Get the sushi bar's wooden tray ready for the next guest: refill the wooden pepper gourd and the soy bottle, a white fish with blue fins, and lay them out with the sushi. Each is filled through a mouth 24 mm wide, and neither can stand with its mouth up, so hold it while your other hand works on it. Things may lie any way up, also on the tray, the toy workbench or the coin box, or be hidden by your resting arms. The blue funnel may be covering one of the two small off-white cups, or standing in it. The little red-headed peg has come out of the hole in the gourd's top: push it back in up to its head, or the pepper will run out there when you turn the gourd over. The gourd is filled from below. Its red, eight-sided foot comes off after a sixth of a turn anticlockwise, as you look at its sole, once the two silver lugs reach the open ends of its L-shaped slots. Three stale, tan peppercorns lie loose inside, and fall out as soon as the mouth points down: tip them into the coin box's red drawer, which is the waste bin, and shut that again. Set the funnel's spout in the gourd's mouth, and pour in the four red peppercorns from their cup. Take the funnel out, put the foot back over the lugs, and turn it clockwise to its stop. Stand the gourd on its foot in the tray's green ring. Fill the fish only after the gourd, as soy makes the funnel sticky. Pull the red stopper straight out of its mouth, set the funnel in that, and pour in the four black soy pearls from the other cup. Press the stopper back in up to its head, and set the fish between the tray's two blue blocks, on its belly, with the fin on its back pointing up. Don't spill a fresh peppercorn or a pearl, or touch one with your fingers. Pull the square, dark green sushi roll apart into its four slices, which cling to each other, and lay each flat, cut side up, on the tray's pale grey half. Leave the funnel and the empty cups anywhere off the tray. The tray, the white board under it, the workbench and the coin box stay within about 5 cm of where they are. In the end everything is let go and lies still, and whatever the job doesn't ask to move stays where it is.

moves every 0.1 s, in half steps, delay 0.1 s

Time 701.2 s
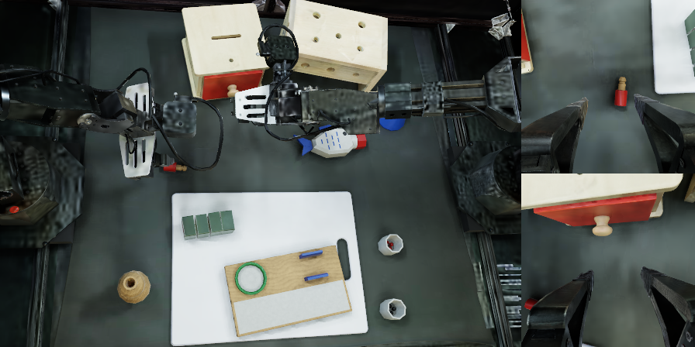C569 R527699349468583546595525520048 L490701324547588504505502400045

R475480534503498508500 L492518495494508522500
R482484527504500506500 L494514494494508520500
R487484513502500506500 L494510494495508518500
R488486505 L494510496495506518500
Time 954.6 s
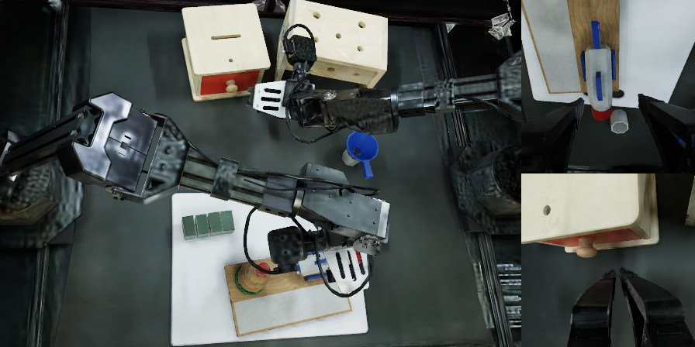C569 R529705358453571553588544519004 L556690287506599508476494597054

L451476534
L448482528502500494500
L436488527502500494500
L424482528503500492500
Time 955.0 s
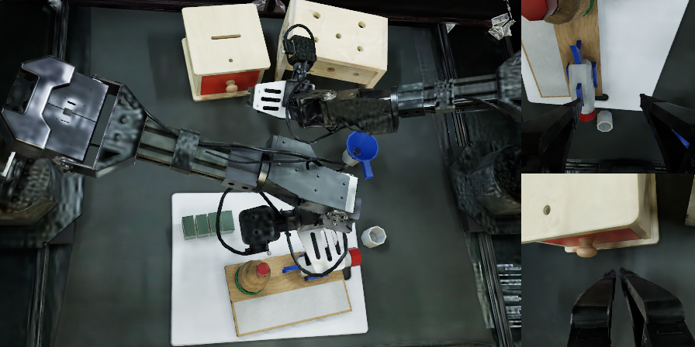C569 R529705358453571553588544519004 L546685293510599508475494597056

L446490522502500494500
L443502516503500492500
L431514515503500492500
L417516510503500488500
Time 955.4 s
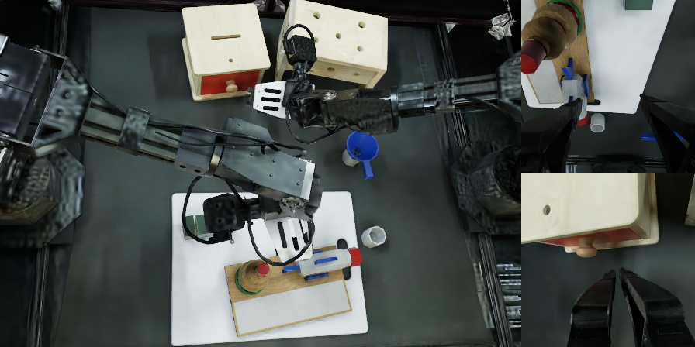C569 R529705358453571553588544519004 L536682296516598509476495597056

L441514506503498492500
L444530500503500492500
L438546501503500488500
L430552501503500484500
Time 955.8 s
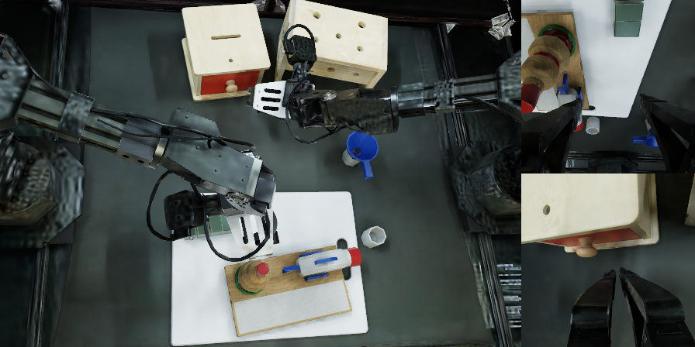C569 R529705358453571553588544519004 L525684297523597511475496597056

L450540500503500490500
L456550505505502490500
L459560511505500490500
L459564511505500490500
